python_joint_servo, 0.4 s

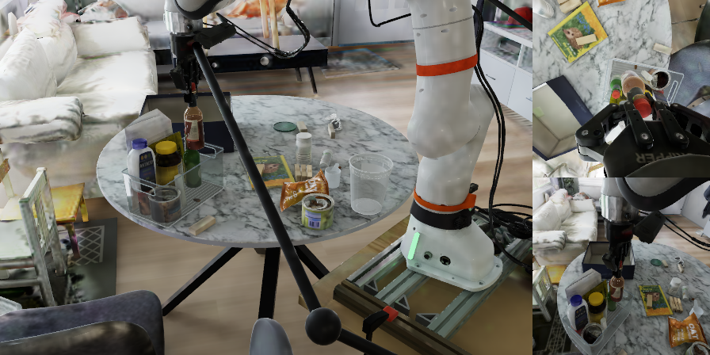R joints 4 15 18 -95 -5 111 -1, 603 216 297, -1 -1 -100, -40 92 0, 27. Camera -421 947 751, 62 -61 -49, -70 -71 -1
arm.servo_j([0.067, 0.267, 0.314, -1.661, -0.095, 1.939, -0.025])
arm.gripper.move(0.027)

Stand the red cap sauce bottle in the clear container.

arm.servo_j([0.065, 0.307, 0.309, -1.763, -0.114, 2.082, -0.013])
arm.gripper.move(0.012)
